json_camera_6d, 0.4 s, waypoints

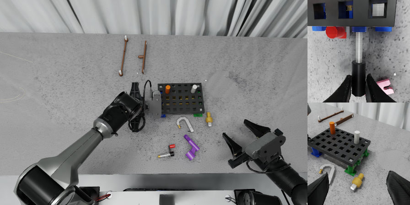R 249 82 592, -44 -62 65, 85 -51 9, 69. L -50 18 750, 16 3 99, 2 100 -4, 16. Camera 740, 0 -37 -93
{"right": {"position": [0.249, 0.082, 0.592], "rotation": [-0.275, -0.598, -0.753, 0.853, -0.512, 0.095], "gripper": 0.069}, "left": {"position": [-0.050, 0.018, 0.750], "rotation": [0.987, -0.024, -0.158, 0.019, 0.999, -0.036], "gripper": 0.016}}

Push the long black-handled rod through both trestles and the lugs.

{"right": {"position": [0.249, 0.082, 0.592], "rotation": [-0.274, -0.597, -0.754, 0.854, -0.511, 0.094], "gripper": 0.069}, "left": {"position": [-0.036, 0.017, 0.749], "rotation": [0.987, -0.022, -0.161, 0.018, 1.000, -0.026], "gripper": 0.000}}
